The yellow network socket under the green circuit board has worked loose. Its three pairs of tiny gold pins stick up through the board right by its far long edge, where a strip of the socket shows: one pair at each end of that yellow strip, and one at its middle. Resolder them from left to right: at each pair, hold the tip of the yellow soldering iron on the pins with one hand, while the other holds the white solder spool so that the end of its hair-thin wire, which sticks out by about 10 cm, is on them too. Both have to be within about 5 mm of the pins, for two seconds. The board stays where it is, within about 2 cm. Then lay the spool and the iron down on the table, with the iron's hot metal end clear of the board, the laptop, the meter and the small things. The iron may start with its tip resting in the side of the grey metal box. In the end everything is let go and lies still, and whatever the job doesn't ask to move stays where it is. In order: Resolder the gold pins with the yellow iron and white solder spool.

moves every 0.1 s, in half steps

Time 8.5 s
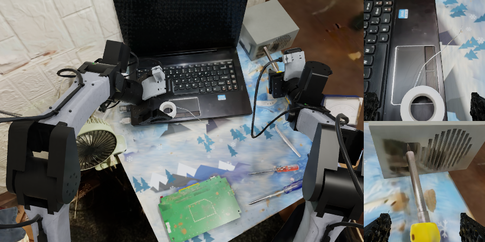C565 R571694385491548587598488517062 L492689349575566507508503400083

R502516504 L512532499
R500512504 L508528501
R498516502 L506530498
R500518502 L506534496494500498500
R498514500 L506528496494500498500
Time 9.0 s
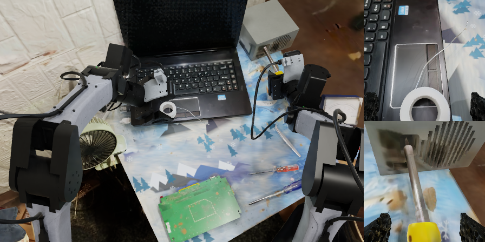C565 R571697385490547588598487518062 L493692350575565508508504400083

R498514500 L504528496494500498500
R500514502 L504528496494500498500
R500514502 L504528496494500498500
R498512500 L504526494492500497500
L503520492492500497500
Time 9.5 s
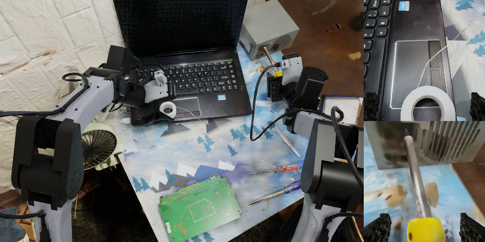C565 R571700385490547588598487518062 L493694351575565508508504400083

L503516492494500498500
L503514492494500498500
L503514492494500498500
L503514492494500498500
L503514492494500498500
L503514492494500498500
L503514492494500498500
L503514492494500498500
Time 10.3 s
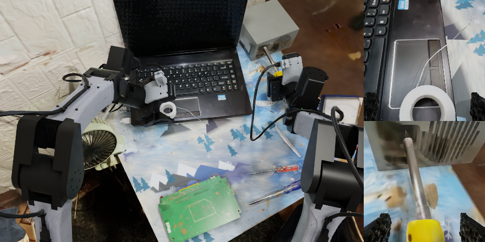C565 R571699386490547588598487518062 L493694351575565508508504400083

L502512494494500498500
L504508496
L504504496
L504498496
L504498498
L504498496
L504498498
L504496498
L504496496
L504496498
L504498498
L504496498
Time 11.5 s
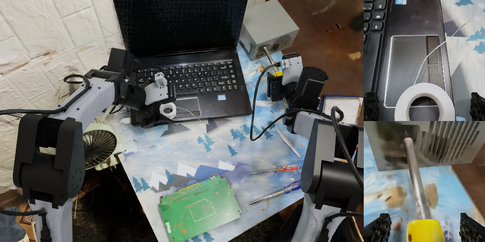C565 R571699386490547588598487518062 L493696350575566507508502400083

R500500500502500500460 L504496496498500498460
R500500500502500500460 L504498496498500498460
R500500498500500500460 L504498498498500498460
R500502498500500500470 L504496498498502498460
R500502498500500500470 L504496498500502498460
